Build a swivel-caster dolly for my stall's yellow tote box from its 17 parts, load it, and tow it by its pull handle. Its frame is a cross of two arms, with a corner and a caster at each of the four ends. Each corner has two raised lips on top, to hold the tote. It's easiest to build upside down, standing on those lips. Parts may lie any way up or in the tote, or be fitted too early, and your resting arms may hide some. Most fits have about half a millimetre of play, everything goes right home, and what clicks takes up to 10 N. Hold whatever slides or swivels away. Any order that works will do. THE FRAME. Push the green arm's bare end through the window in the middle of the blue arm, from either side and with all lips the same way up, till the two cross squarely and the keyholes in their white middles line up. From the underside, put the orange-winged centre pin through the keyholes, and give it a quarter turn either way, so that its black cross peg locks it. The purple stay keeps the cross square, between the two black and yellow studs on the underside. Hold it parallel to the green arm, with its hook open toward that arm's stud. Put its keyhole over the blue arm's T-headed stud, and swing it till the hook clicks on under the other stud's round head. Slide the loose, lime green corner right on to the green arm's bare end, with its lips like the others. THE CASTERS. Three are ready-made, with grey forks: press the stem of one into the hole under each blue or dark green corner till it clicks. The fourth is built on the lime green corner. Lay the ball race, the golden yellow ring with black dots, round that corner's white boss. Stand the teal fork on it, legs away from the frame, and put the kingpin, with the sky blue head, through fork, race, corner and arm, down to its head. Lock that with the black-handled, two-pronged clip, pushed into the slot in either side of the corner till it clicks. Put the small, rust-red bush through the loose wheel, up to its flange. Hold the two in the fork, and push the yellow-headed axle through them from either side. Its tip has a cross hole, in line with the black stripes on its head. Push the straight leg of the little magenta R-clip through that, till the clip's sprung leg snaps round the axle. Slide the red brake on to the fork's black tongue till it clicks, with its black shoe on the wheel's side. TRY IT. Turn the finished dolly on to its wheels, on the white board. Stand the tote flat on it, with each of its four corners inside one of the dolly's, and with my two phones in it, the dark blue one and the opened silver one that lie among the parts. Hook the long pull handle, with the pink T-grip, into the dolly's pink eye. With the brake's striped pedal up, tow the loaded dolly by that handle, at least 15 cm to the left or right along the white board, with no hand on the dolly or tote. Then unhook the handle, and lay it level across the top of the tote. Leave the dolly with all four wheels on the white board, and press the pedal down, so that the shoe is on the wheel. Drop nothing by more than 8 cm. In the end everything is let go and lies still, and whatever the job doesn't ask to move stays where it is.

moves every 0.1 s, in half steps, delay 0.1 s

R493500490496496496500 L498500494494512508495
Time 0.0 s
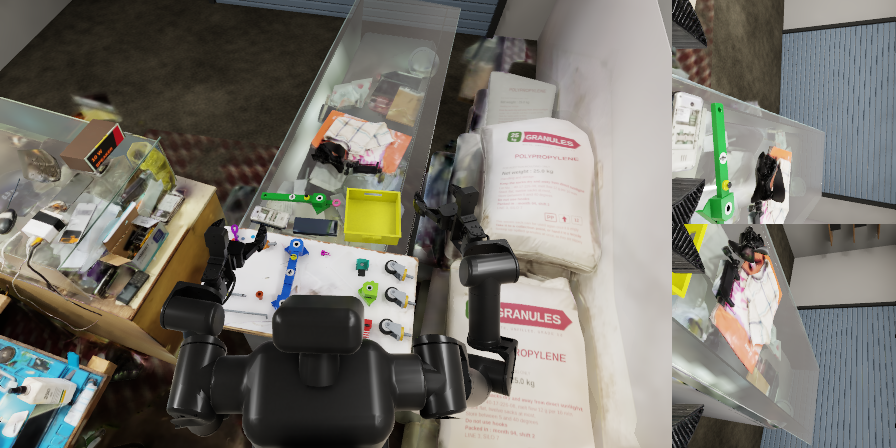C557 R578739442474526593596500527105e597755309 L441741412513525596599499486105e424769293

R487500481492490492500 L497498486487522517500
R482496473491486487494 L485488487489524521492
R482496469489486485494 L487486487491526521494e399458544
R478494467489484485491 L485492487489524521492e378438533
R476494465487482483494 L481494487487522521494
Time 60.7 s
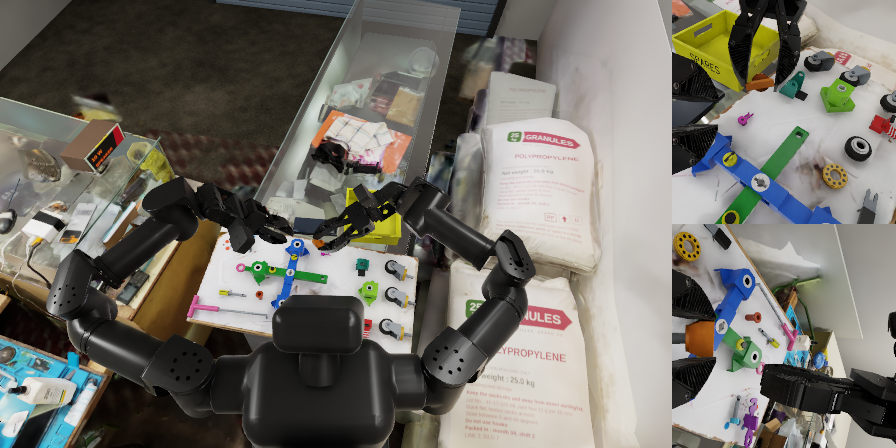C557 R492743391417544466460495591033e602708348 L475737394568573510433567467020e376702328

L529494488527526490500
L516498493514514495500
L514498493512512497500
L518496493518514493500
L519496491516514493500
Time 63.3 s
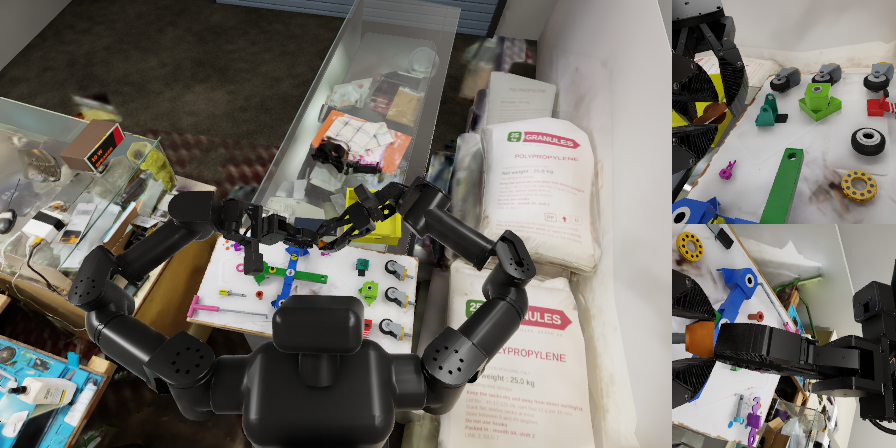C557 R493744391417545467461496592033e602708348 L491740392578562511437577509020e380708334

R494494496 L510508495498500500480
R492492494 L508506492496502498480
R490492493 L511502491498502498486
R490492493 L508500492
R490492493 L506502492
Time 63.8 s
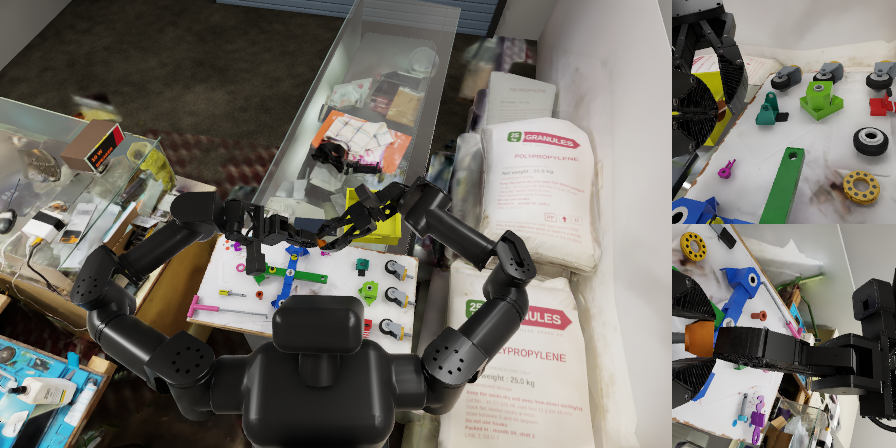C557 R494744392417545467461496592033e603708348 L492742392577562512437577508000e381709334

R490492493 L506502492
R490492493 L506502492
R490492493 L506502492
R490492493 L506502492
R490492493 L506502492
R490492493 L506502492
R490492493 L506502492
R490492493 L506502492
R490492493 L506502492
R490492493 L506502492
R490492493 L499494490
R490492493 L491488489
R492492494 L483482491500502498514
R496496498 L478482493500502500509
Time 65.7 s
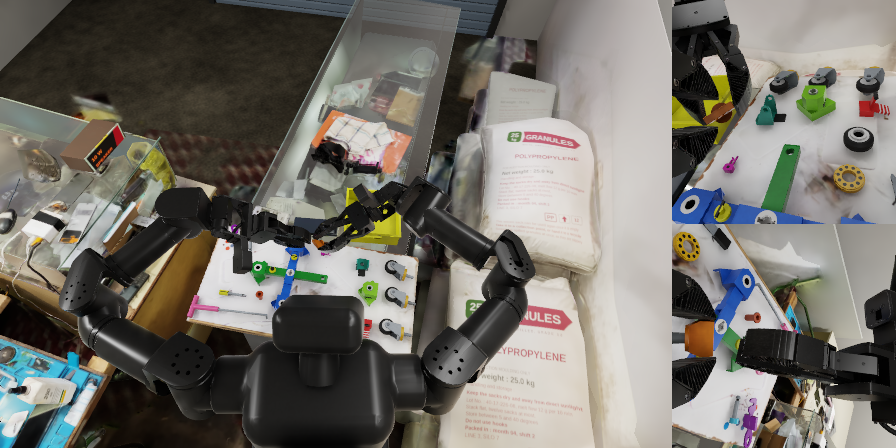C557 R492743391417544466460495591033e602708348 L486736390578562510437578508024e378706330

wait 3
L504502498496484498500
L508504498490468493500
L511506489488466493500
L511508489488466493500
L511506489490466493495
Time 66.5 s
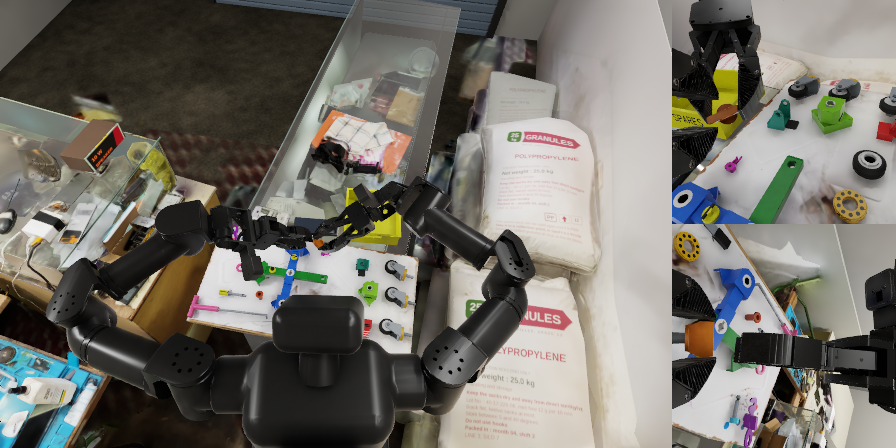C557 R492743391417544466460495591033e602708348 L487737391576559526442580486025e374706323

L509508487488466495495
L511508487488466493494
L513508487488464493500
L513508487488466493500
L513506485488468493500
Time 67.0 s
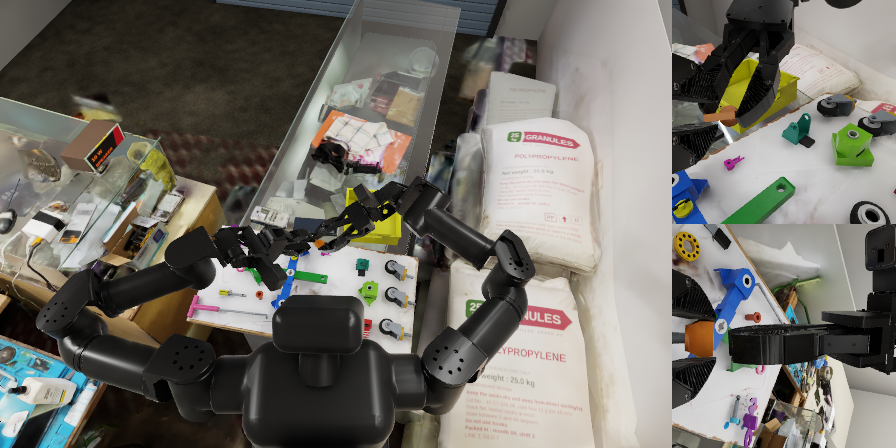C557 R492743391417544466460495591033e602708348 L488738391568559544454581463019e371706319

L511506487492482496500
L509504488
L502502496
hold
hold
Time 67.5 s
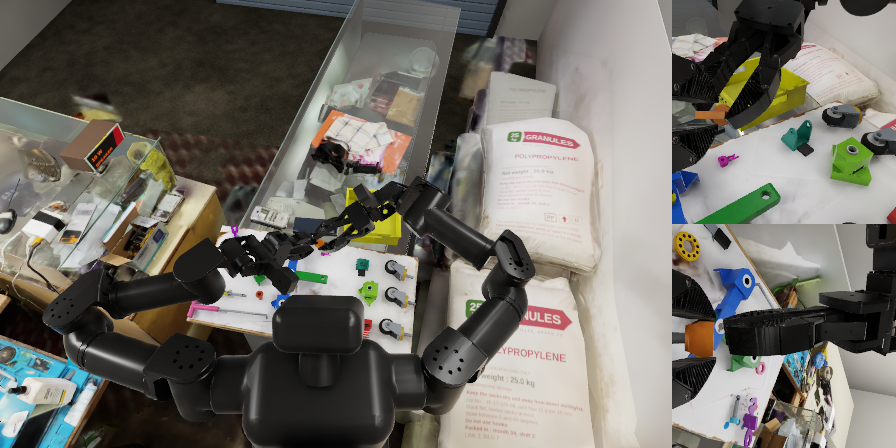C557 R492743391417544466460495591033e602708348 L490738389565559549461580455019e373708322

L508508502
L512514507
L508512506
L506508506
L506508508
L504508506
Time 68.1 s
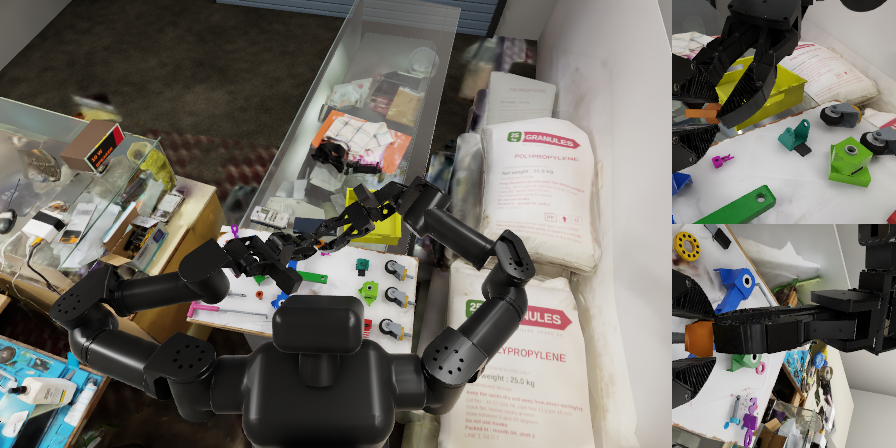C557 R492743391417544466460495591033e602708348 L492741390565559548461580455019e374709324

L504508506
L506506506
L506506506
L506506506
L504504504
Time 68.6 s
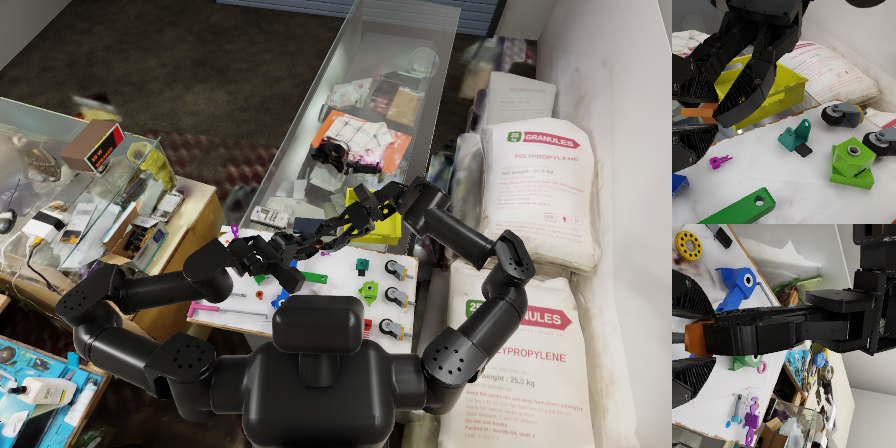C557 R492743391417544466460495592033e602708348 L493742391565559548461580454019e375710325

R498498496
R498498496
R498498496
R498498498
hold
R498498498
hold
L500500502500500500481
L500500502500500500481
R496498496 L500498502500500500486
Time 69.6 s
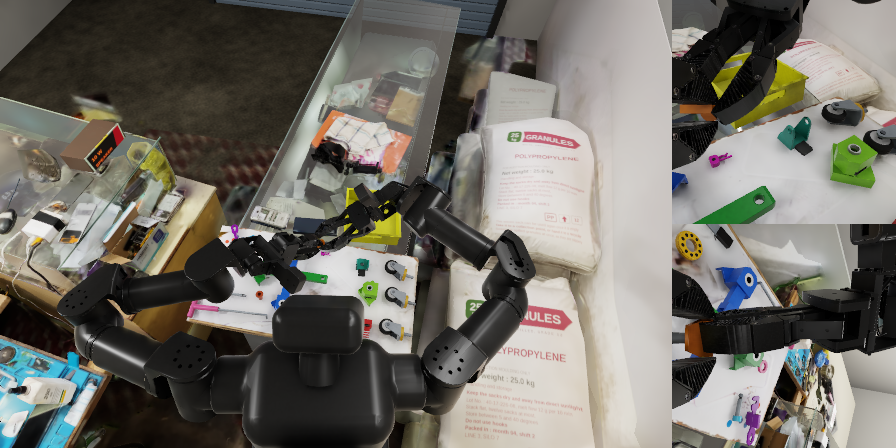C557 R493743392417544467460495592033e602708348 L494743391564560548461579454014e376711326

R496498496 L500498502500500500486
R498498496 L500498502502500500486
R498498496
R496498496 L500496502
R496498496 L500496502
R498498496 L502496502
R498498496 L502496502
R496498496 L500496502
R496498496 L500496502
R496498496 L500496502
R496498496 L500496502500500500504
R496498496 L500496502
R496498496 L500496502500500500514
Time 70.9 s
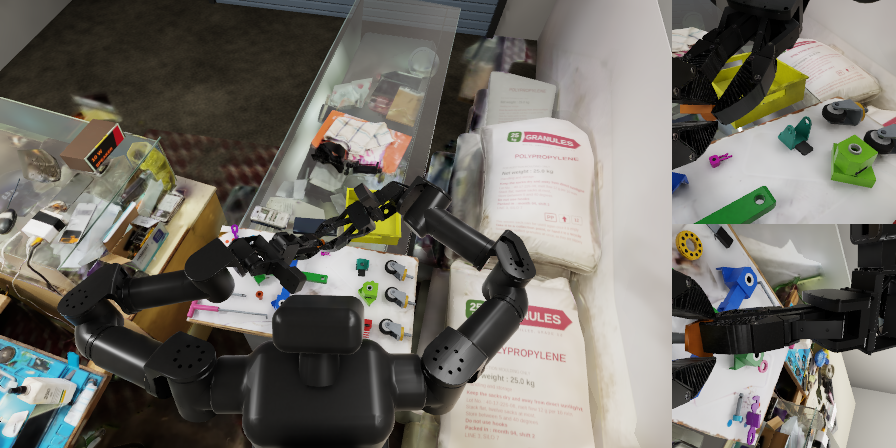C557 R493743392417544467461495592033e602708348 L494743391564560548460579454014e376711326

R496498496
L498496500
L494494498500500500495
L492496500500500500492
L494500504500500500493
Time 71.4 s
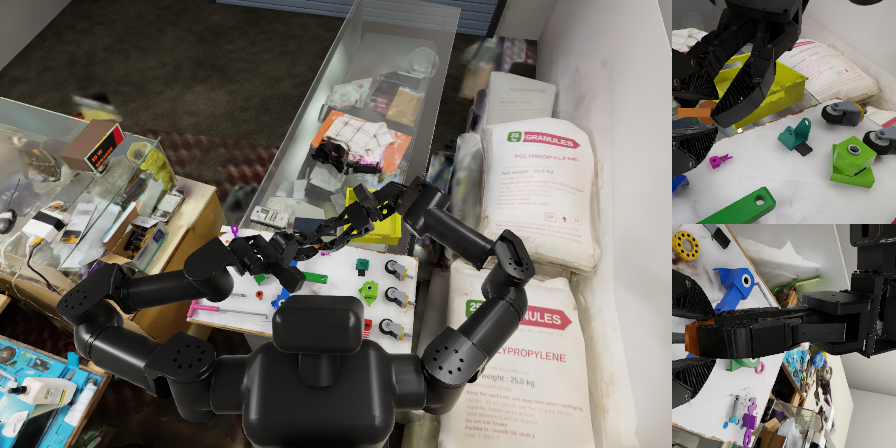C557 R492743391417544466460495591033e602708348 L493742391565560548460580454021e376710326

L500504506
L502506506
L500506504500498500482
L498504504500498500482
L496504502500498500488
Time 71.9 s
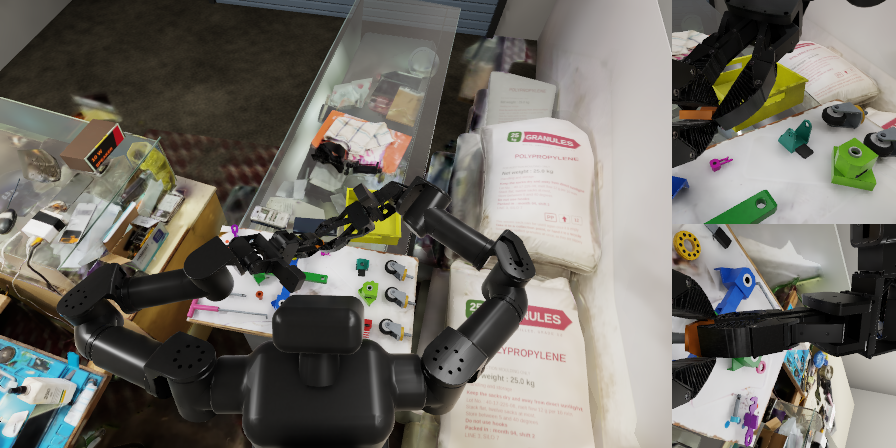C557 R492743391417544466460495592033e602708348 L494742392565559548461580455010e376711326

L496502502500498500493
L498502502500500500493
L498502502500500502493
hold
hold
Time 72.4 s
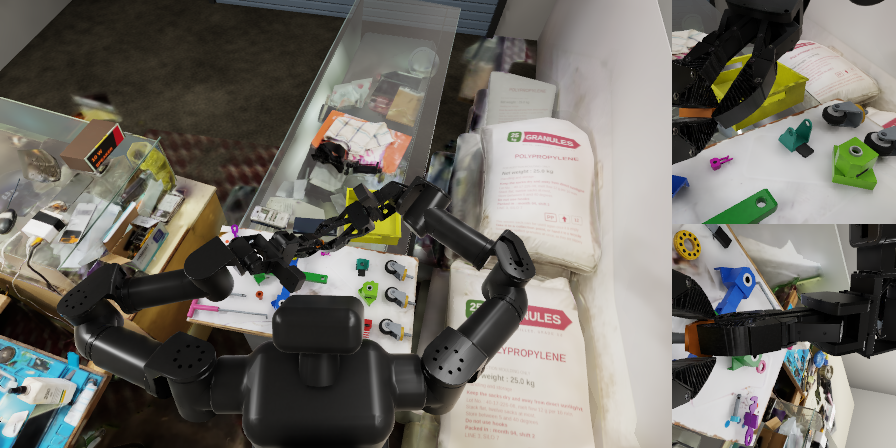C557 R492743391417544466460495592033e602708348 L494742392565559548460580455008e376711326

hold
hold
R500500498500498500514
R500500498500498500512
R500500500500500502510
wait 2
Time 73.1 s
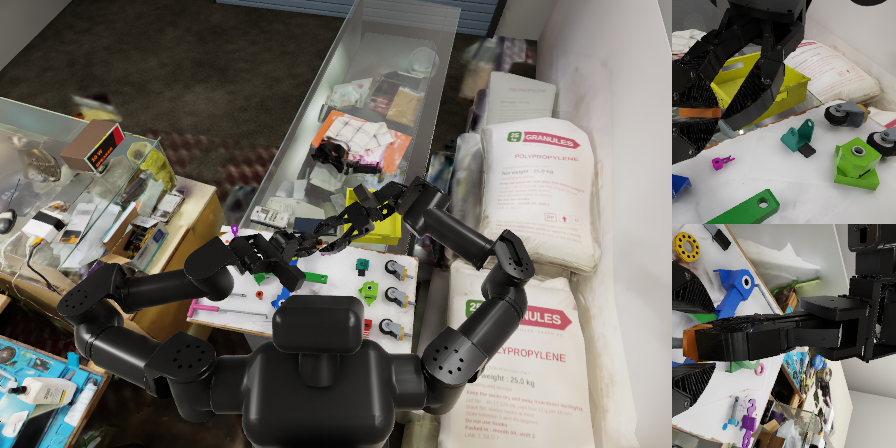C557 R492743391417543465459495591044e602708348 L493743392564560548460580454008e376710326

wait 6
R504498502 L496502496
R508496502 L490504493
R512492505 L483510489502504506492
R516490507 L475514484501508514492
R517488509 L477510485503512522492
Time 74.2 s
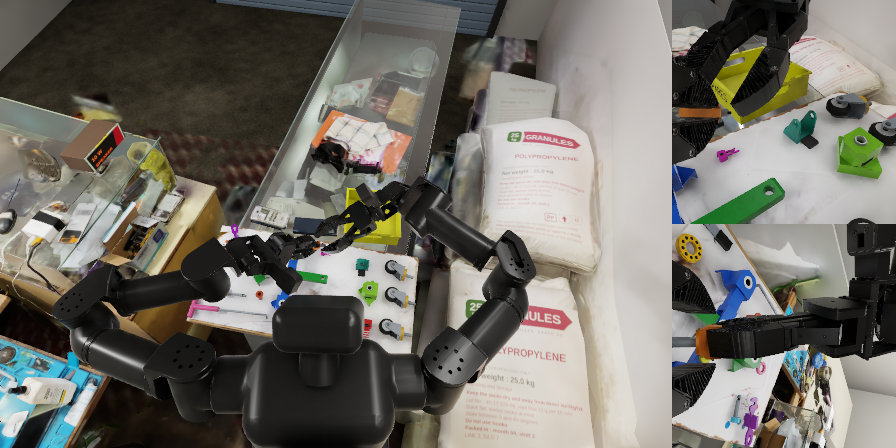C557 R494742392417543466460495591044e603708347 L490745390562563546455577456008e375709324

R517488509 L483506489504514528492
R512490507 L485504491504516530492
R508492504 L487502491504518530492
R504494500 L484500493504518530492
R502496500 L486500493504518530492
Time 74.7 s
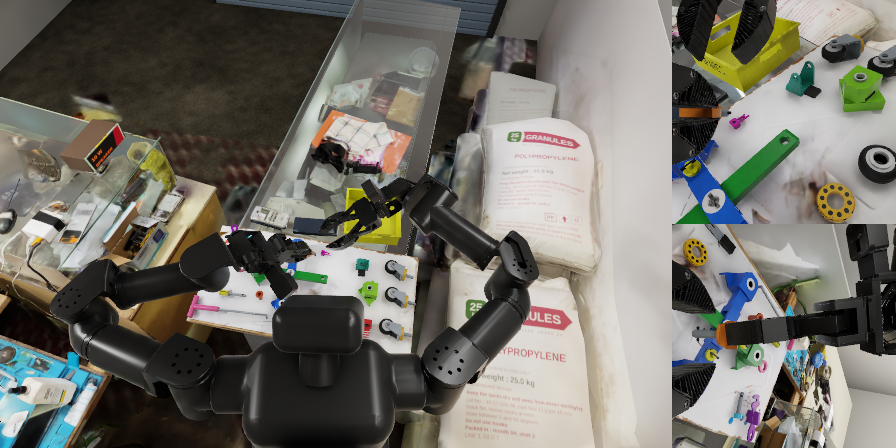C557 R497741393417543466460495591044e603707347 L485747387550577540431564465008e375706326

L486502493502520528492
L486502493500522528492
L484502493500520528492
L485502491500520528492
L485504491498522528492
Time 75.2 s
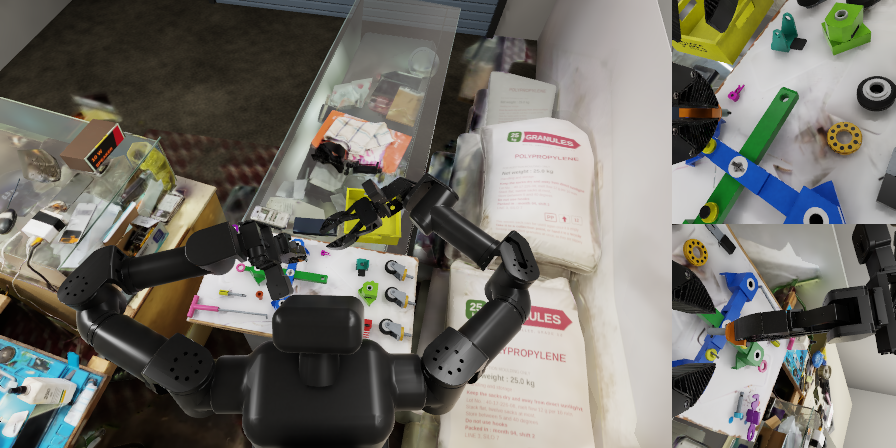C557 R497740393417543466460495591044e604707347 L480748384532589532410539483008e380702334

L487504491496522526492
L487504491494522526492
L487504491494524526492
L486502493495522524492
L488502493495518520492
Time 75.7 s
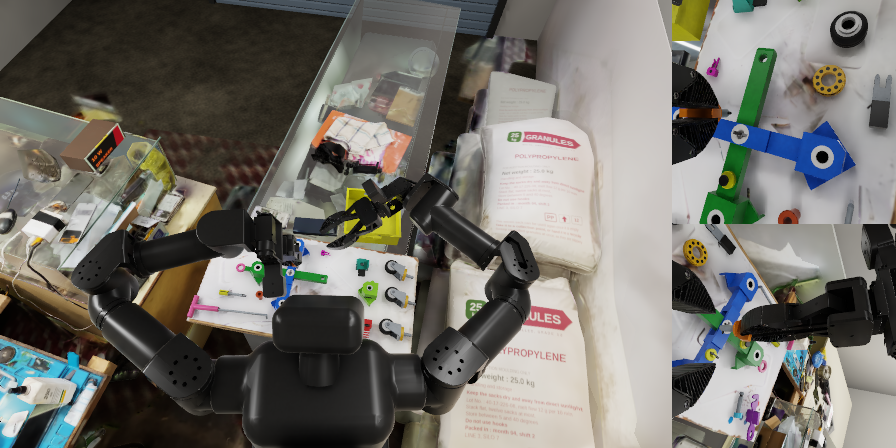C557 R497740393417543466460495591044e604707347 L475749381515596523401515502008e386699341

L492502494495514516492
L492502494495514516492
L490504493495516518492
L490504493493516516492
L496502496496508508492e510472507
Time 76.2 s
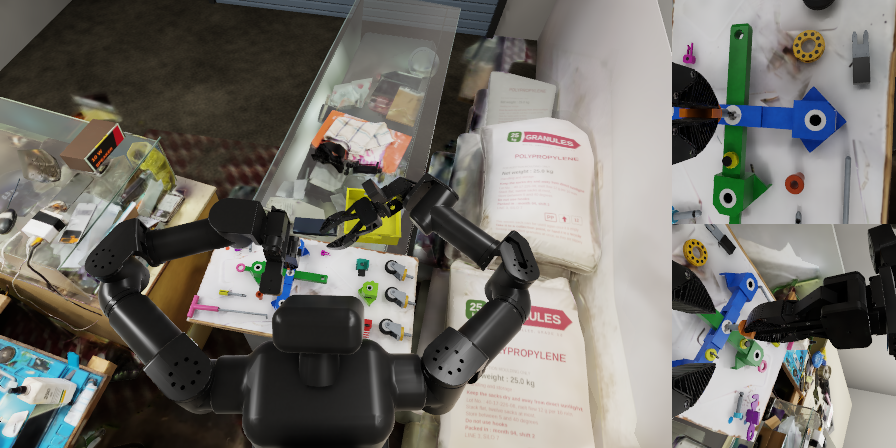C557 R497740393417543466460495591044e604707347 L473750379504598517401501514008e390696346

Le500474500
hold
hold
hold
hold
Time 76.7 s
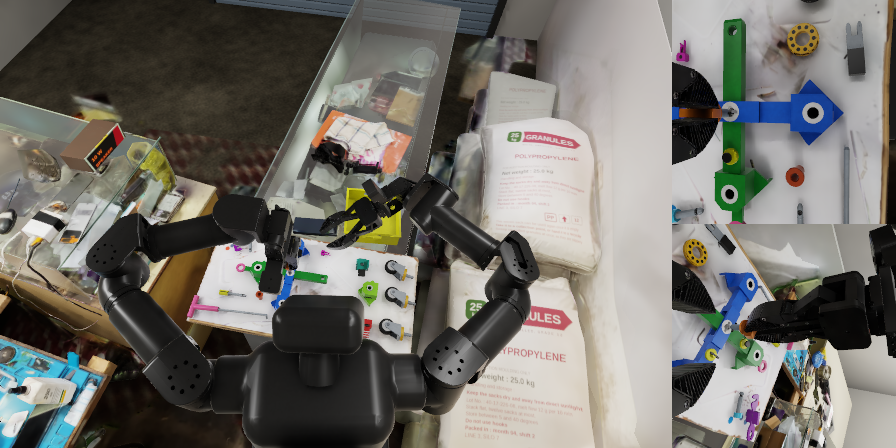C557 R497740393417543466460495591044e604707347 L473750379502599516401499516008e391693347

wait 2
L500502500
hold
L500504502
L500506502e498478496
L500508502e496474496
L496506504
L498510500
L498512502
L498514500
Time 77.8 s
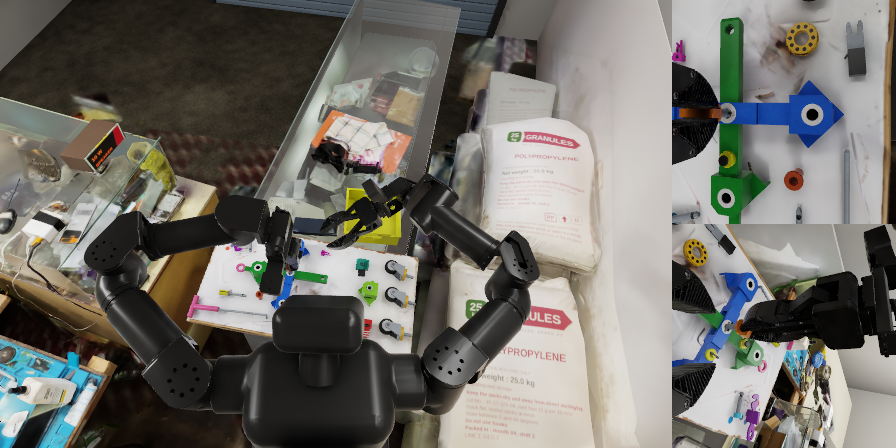C557 R497740393417543466460495591044e604707347 L473753379502599516401499516008e391690347

L498514500e498490496
L498516500e498488498
L498516500
L498514500
L498514500
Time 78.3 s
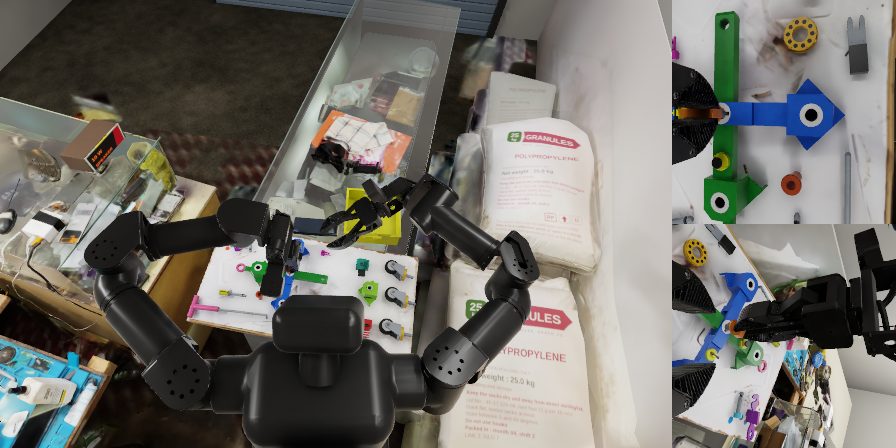C557 R497740393417543466460495591044e604707347 L473755379502599516401500516008e391689346

L500516500
L500514500
L500514498
L500516498
L500514498
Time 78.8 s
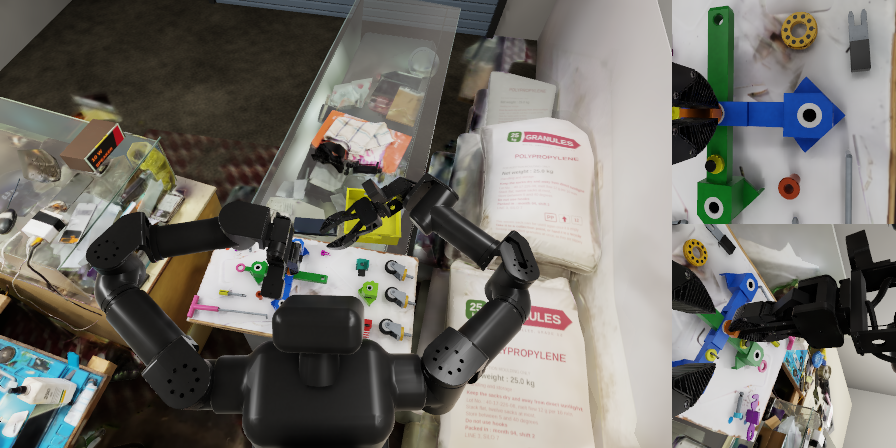C557 R497740393417543466460495591044e604707347 L473758379502599516401499516008e391690347

L500508498
L500500500
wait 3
L500500500500484500492
L500500500500468500492
L500502498500466500492
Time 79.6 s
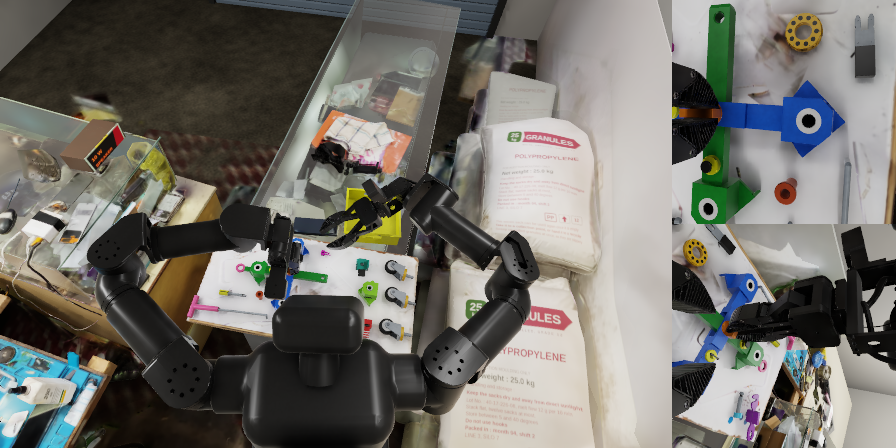C557 R497740393417543466460495591044e604707347 L473759379500599516400500504008e392691347

L500502498500466500492
L500502496500464500492
L500502496500464500492
L500502496500466500492e513484509
L500502496500466500492e515478511
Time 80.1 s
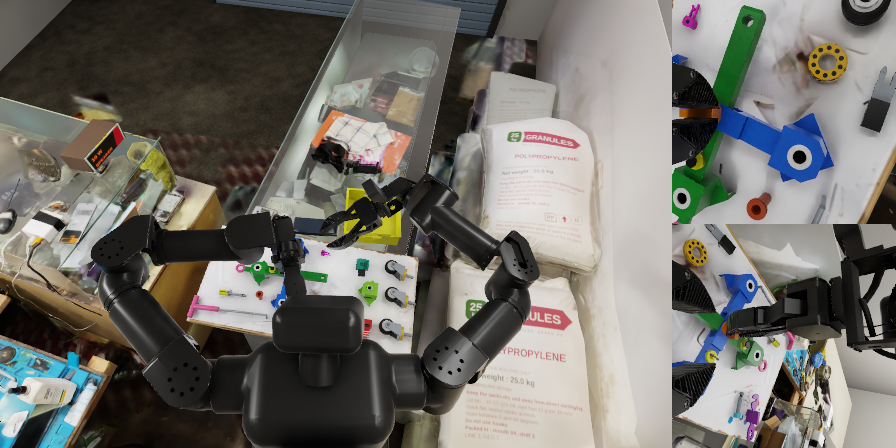C557 R497740393417543466460495591044e604707347 L473759379496599516404500473008e393691348

L500500496500466502492
L500500496498466502492
L502500498498464500492
L502500498500464500492
L502502498500466500492e527476514
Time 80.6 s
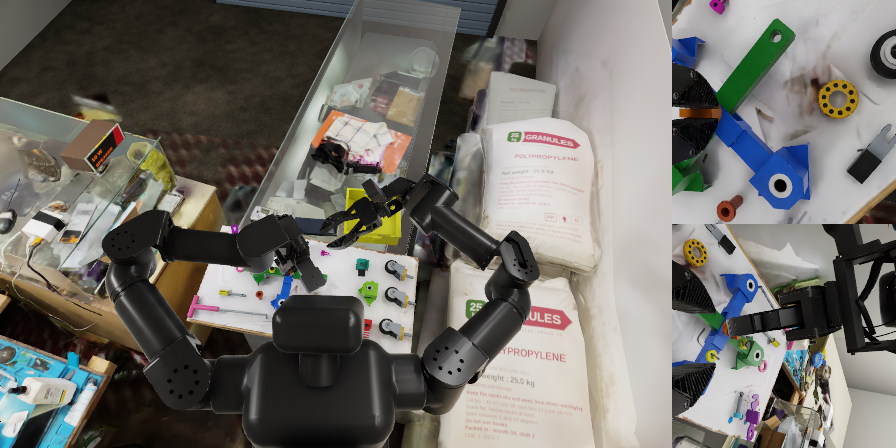C557 R497740393417543466460495591044e604707347 L473759379490599512420499440008e399688352

L502500498500466500492e529470514
L498500498502464502492
L498500498500464500492
L500500498500466500492
L502500498500464500492e533488514
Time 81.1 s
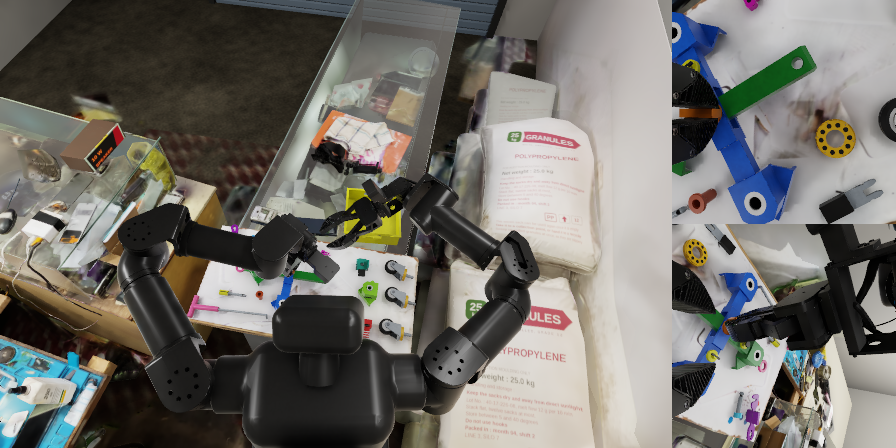C557 R497740393417543466460495591044e604707347 L473759379486599509444500417008e406685356

L502500498500464500492e535486514
L500500500500466500492
L500500502500464500492
L502500500498462500492
L502500500498480500492
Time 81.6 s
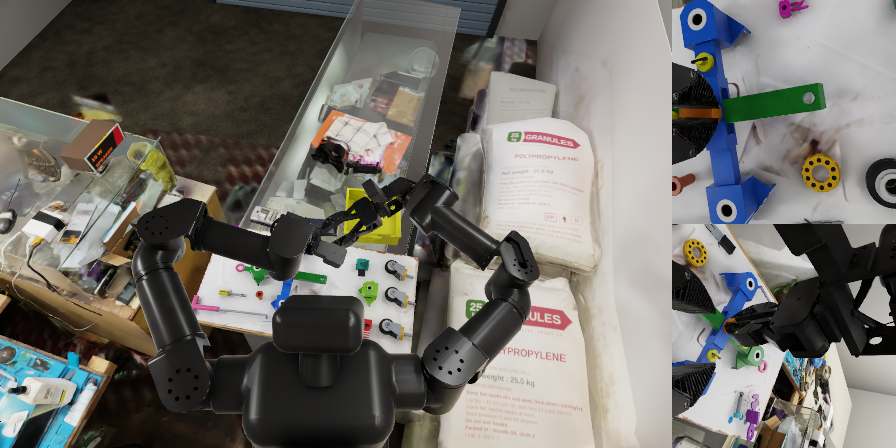C557 R497740393417543466460495591044e604707347 L473759378484599503475499403008e414684359

hold
hold
hold
hold
hold
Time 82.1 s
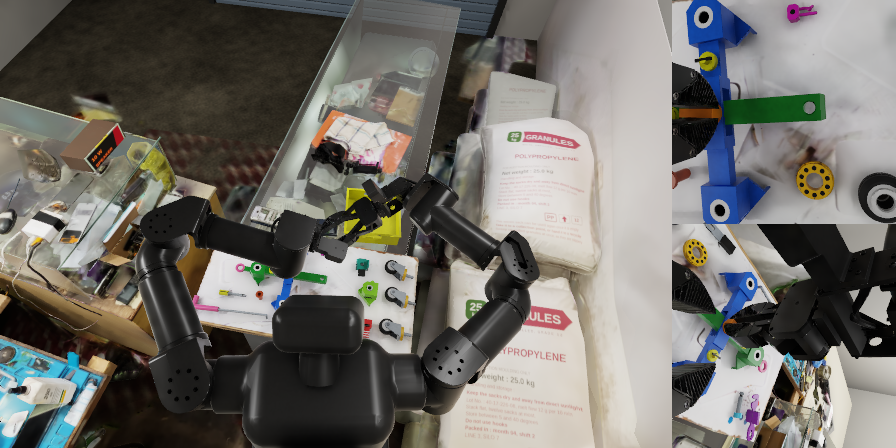C557 R497740393417543466460495591044e604707347 L473759378484599503477499403008e416683359

hold
L502500500500498500514
L502500500500498500509
L502500500502500500507
hold
hold
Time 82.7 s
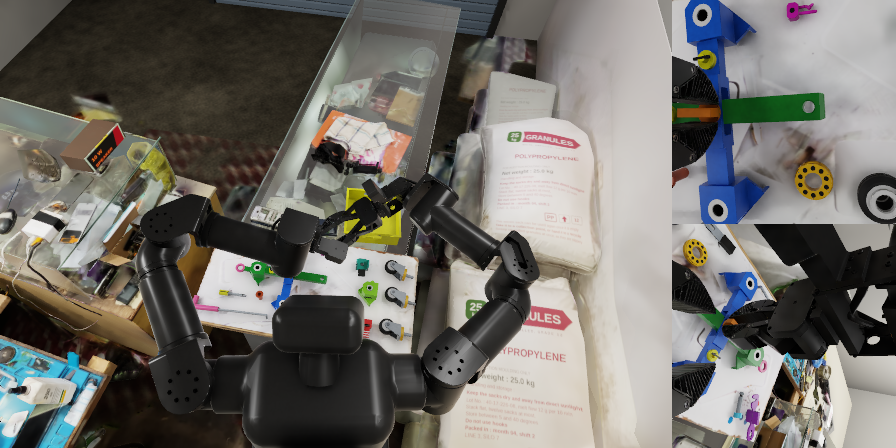C557 R497740393417543466460495591044e604707347 L473759378484599503477499403016e416681359

hold
hold
hold
hold
hold
